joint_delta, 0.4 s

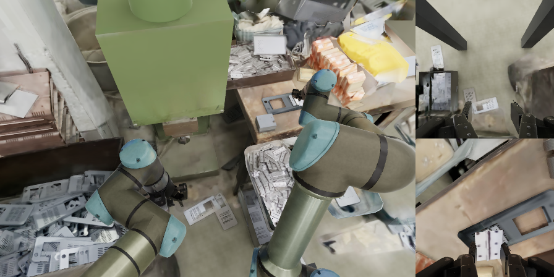R joints 57 -60 98 -158 -90 -1, 695 -598 463, 43 -26 -87, 52 86 0, 34. L joints 43 -96 120 -116 -101 -46, 346 52 524, -12 -13 -98, 0 99 -14, 55. Camera 63 3 1358, 51 -13 -85, -24 -97 0

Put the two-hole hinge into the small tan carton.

R490656220625517471466
